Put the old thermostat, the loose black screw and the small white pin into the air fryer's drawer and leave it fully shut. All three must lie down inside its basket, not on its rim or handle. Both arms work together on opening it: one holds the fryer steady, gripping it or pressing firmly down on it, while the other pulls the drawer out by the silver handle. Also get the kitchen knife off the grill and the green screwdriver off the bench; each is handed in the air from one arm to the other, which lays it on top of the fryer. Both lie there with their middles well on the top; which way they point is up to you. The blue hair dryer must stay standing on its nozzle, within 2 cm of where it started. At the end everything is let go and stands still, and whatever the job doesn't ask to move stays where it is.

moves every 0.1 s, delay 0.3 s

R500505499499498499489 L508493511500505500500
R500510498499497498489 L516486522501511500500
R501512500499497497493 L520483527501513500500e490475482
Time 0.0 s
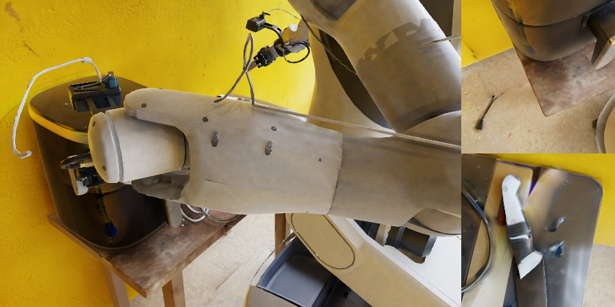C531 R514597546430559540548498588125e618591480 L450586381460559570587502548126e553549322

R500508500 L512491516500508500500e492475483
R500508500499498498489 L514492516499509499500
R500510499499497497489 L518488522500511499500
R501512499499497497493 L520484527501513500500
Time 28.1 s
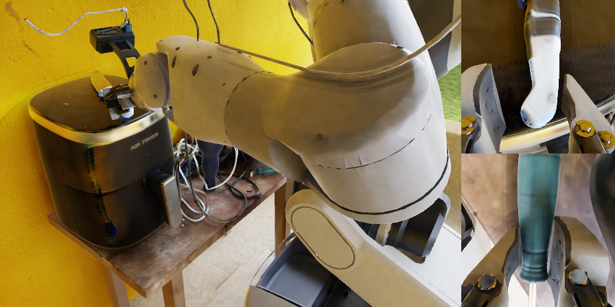C531 R535653480439579503466470589020e627567525 L444574420444545570578500562042e525534312

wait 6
R502487498496500499490 L504483499500501500500
R504473496493500497490 L507465498500503500500
R500463499495498499490 L510469501499507501500
R498460500497495501490 L512483503498510502500
R499468501498495501490 L511492502498509501500
R495468501500494502490 L510495502498508500500
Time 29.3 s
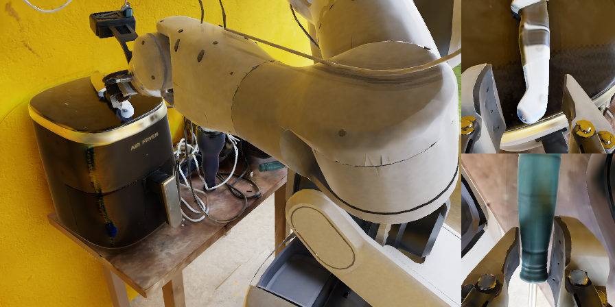C531 R537645478442581496463478590019e629564528 L448565420449545573582500557042e527533311

R493465501501491502490 L511497503497509499500
R491462502502490503490 L511498503497509500500
R487463504503490504490 L510498502498509500500
R484464502503490504490 L511499503498509499500
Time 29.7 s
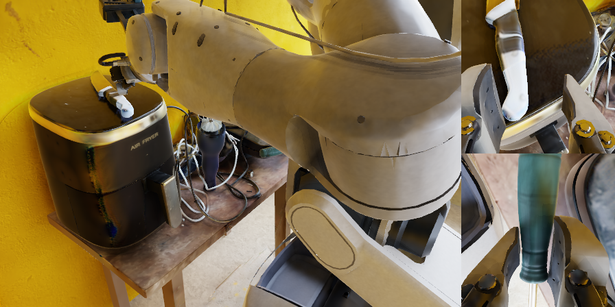C531 R536630478442581488452479585019e631557532 L454562422461548579590502544042e527531311

R482464503504490504490 L510498503497509500500
R481465502504490504490e494498503 L511498504497510500500
R480465502504490505490e493500503 L511499504498510500500
R480465500504490505490 L510500504498509500500
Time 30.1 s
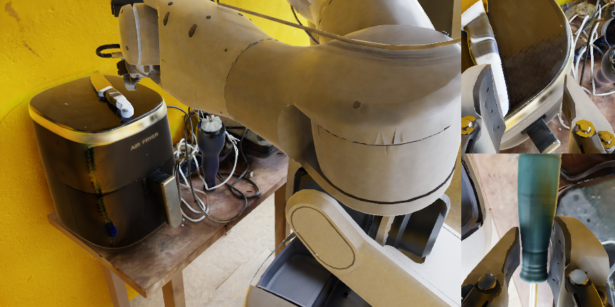C531 R531617478442579482440473576019e629553535 L459561424473551582595502530042e525529311

R478467497504490504490 L511500504498509500500
R475467494504491505490 L511500505497510500500
R475469493503491505490 L511501505497509499500
R475472490503491504490 L511501506498509500500
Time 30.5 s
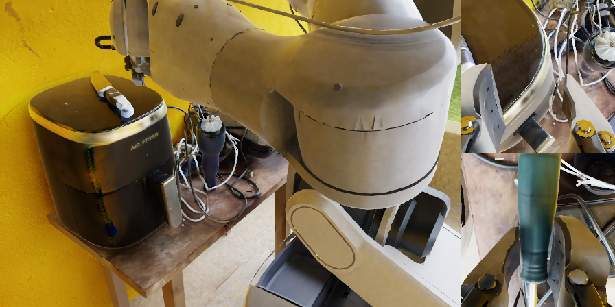C531 R523604477441578477431467564019e623553537 L464561426485553583599503516042e521527311

R473473489504492504490 L511501506498510500500
R473474487503492504490 L511501507498510500500
R474474487503492503490 L511501507498509500505
R474475487503492503490 L513502508498510500505
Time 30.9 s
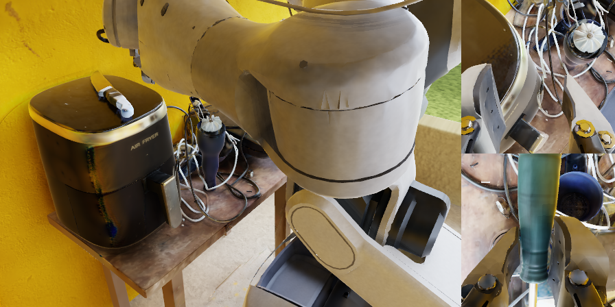C531 R515595473442577473425462555019e613555537 L469561428496555583600502503042e516525311

R473474487503492504490e464502496 L512502508498510500500
R474475488503492504490 L512502508498510499500
R474474487502492503490 L512502508498510499500
R476477488502493503490 L511502507498509500500
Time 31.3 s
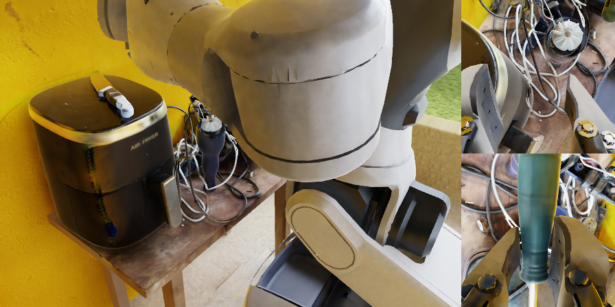C531 R506585466443576469420457543019e598557536 L474562431508558581599502489046e510522313

R483484494502496503490 L507502504499505500500
R487488495502497502490 L506501504499504500500
R487488494502496501490e482486501 L506501504499505500500
R488488494501496501490e484484502 L505501504499505500500
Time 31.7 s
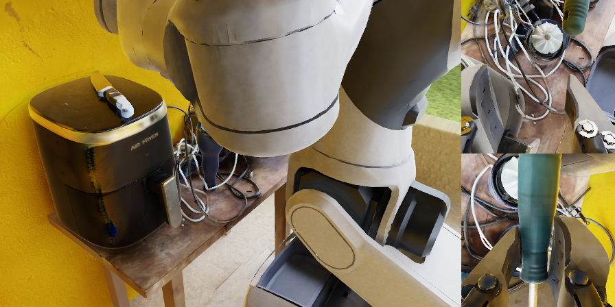C531 R497577462443575466418453533019e586555535 L478562434517560578597501478046e503519315

R490490496501497501490 L504501503499504499500
R492493496501498501490 L503501502
R494494497 L502501502500502500500
R495496498501499501490 L502501502
